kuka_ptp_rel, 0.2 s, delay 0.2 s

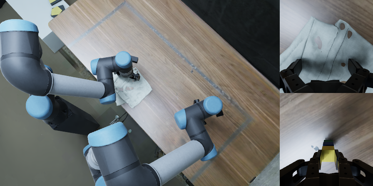R joints -199 -73 111 -128 -90 11, 550 -300 91, 1 0 -100, -50 -87 0, 23. L joints -214 -76 130 -145 -90 -64, 435 118 14, 0 -1 -100, 51 -86 0, 85. Camera 230 -211 1270, 15 16 -97, 73 -69 0

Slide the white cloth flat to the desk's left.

R: PTP_REL {A1 0.02, A2 -0.02, A3 0.08, A4 -0.17, A5 -0.05, A6 -0.28}
R: GRIP(45.8)
L: PTP_REL {A1 0.02, A2 0.04, A3 0.04, A4 -0.09, A5 0.00, A6 0.02}
